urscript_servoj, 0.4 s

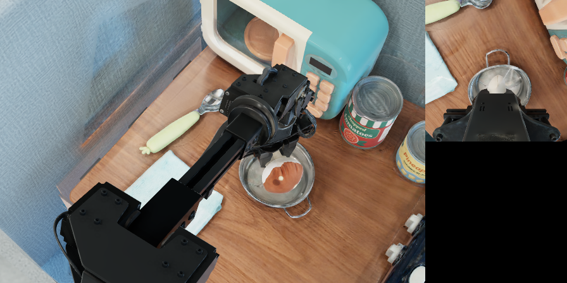R joints 8 27 -3 0 66 -56, 381 52 68, -1 -1 -100, 89 -45 -1, 19. Camera 85 -103 770, 33 28 -90, 65 -76 0
servoj([0.1430, 0.4757, -0.0442, 0.0086, 1.1546, -0.9803])
rq_move(167)

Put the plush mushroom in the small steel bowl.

servoj([0.1369, 0.4785, -0.0460, 0.0092, 1.1351, -0.9900])
rq_move(180)
